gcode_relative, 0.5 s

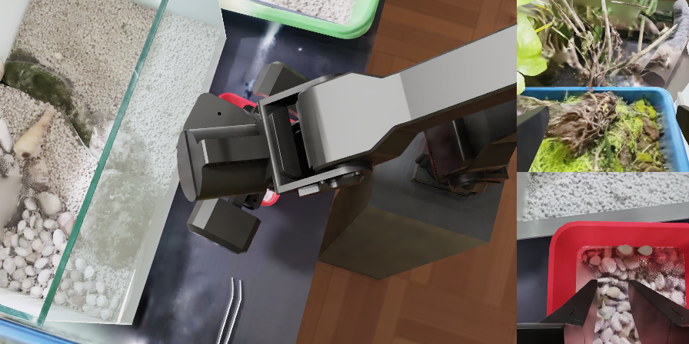R 229 -156 39, 43 -6 -90, -13 -99 1, 20. L 352 228 299, 79 -1 -61, 0 -100 1, 86. Camera 148 -2 762, 6 -20 -98, -95 -30 0

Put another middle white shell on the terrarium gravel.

T1 G91 G1 X-0.3 Y-0.3 Z-0.2 A0.0 B0.1 C-0.1 S3.7
